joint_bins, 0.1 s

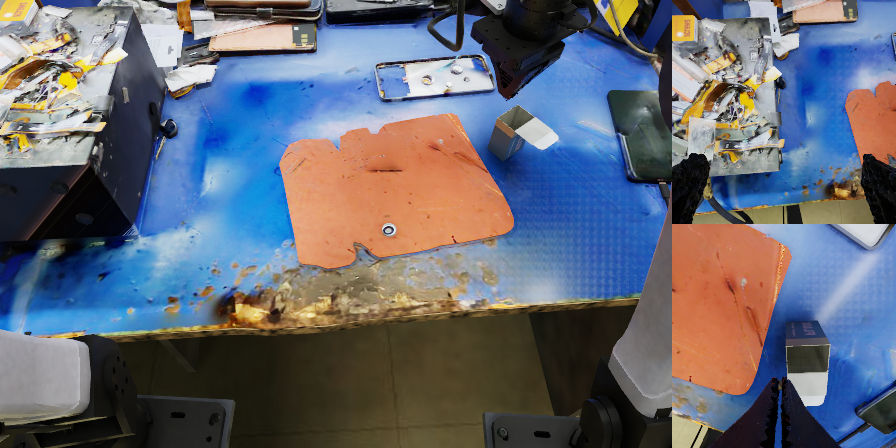R joints 10 115 100 -74 0 -26, 381 -162 115, 2 1 -100, 58 -81 1, 5. L joints 12 76 100 -84 7 10, 275 273 318, 49 -1 -87, 0 -100 1, 94. Camera -82 -3 545, 53 6 -85, 6 -100 -3

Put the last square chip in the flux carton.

126 130 132 126 128 124 0 128 128 128 128 128 128 255
